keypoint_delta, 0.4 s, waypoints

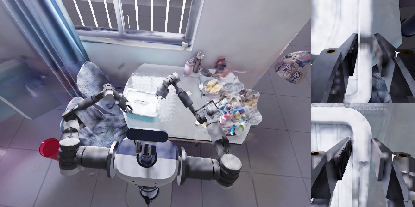R 59 1236 813, -9 96 26, 98 14 -17, 27. L -173 1244 689, 39 92 -2, -20 6 -98, 21. Camera 1428, 2 85 52, 100 -2 0

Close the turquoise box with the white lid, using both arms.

R501503502510502494488499498 L501500502501499507496501486
